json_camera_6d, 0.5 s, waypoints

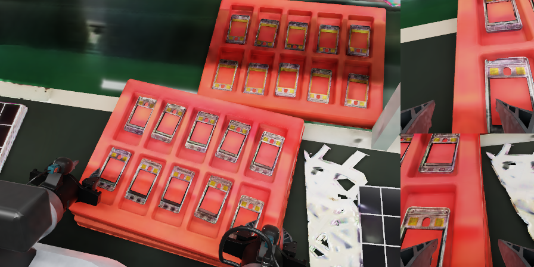R 129 177 765, 28 -34 90, 95 26 -19, 47. L -240 76 860, 21 -35 91, 95 30 -10, 49. Camera 849, -11 -44 -89
{"right": {"position": [0.129, 0.177, 0.765], "rotation": [0.172, -0.902, -0.396, 0.946, 0.263, -0.191], "gripper": 0.047}, "left": {"position": [-0.240, 0.076, 0.860], "rotation": [0.239, -0.885, -0.400, 0.948, 0.302, -0.102], "gripper": 0.049}}

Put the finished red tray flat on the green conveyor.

{"right": {"position": [0.129, 0.180, 0.773], "rotation": [0.167, -0.904, -0.395, 0.948, 0.257, -0.186], "gripper": 0.047}, "left": {"position": [-0.241, 0.076, 0.868], "rotation": [0.245, -0.884, -0.399, 0.947, 0.307, -0.098], "gripper": 0.047}}
